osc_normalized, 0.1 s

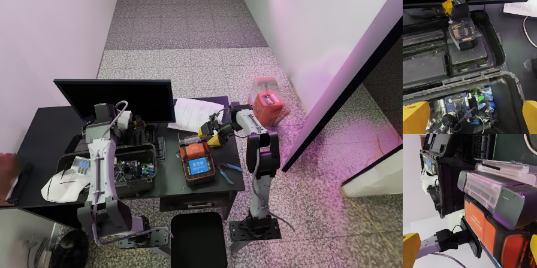R 371 -48 154, -11 89 -44, 10 -43 -89, 94. L 338 265 249, 51 -6 -86, -9 -100 2, 79. Camera -151 -8 973, 56 -2 -83, -6 -100 -1

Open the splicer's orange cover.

[0.003, 0.002, 0.007, -0.002, 0.002, -0.008, -1.00, 0.000, 0.000, 0.000, 0.000, 0.000, 0.000, -0.70]
